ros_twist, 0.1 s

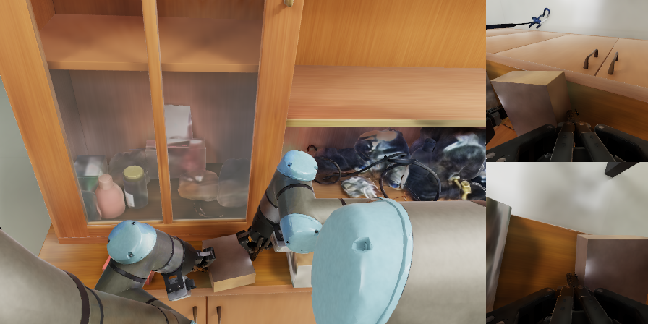R 627 -117 36, 8 23 -97, -24 95 20, 0. L 599 5 29, 43 -41 -81, -1 89 -45, 0. Camera 4 1 816, 78 -10 -62, -8 -100 6

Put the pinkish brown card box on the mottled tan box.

right_twist: {linear: {x: 0.000, y: 0.003, z: 0.052}, angular: {x: 0.00, y: 0.00, z: 0.00}}
right_gripper: {position: 0.000}
left_twist: {linear: {x: -0.002, y: 0.001, z: 0.050}, angular: {x: 0.00, y: 0.00, z: 0.00}}
left_gripper: {position: 0.000}
